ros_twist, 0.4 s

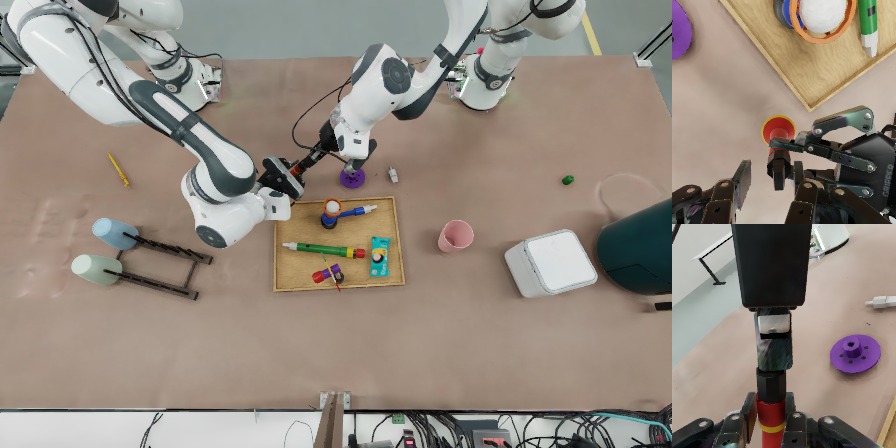R 371 -95 139, -75 41 -51, 64 64 -43, 24. L 369 -59 185, -2 -55 -84, 83 -48 29, 36. Camera 829 28 933, -34 -2 -94, 0 100 -2

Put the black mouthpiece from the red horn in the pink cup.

right_twist: {linear: {x: 0.000, y: 0.000, z: 0.000}, angular: {x: 0.00, y: 0.00, z: 0.00}}
right_gripper: {position: 0.000}
left_twist: {linear: {x: -0.002, y: -0.002, z: -0.001}, angular: {x: 0.00, y: 0.00, z: 0.00}}
left_gripper: {position: 0.036}
